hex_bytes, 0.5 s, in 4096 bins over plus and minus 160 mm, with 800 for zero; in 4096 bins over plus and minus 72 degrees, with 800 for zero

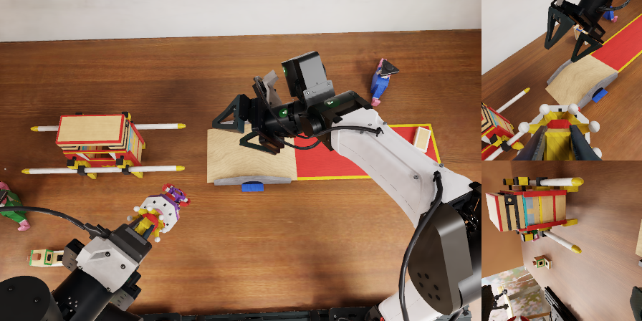R -15 607 296, -84 54 4, 54 84 0, 93. L -136 480 85, 43 43 79, 79 24 -57, 16. Camera 793, 0 93 36, 100 0 0

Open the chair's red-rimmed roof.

98167DAF58E88A34461667886866F988975F734FFF
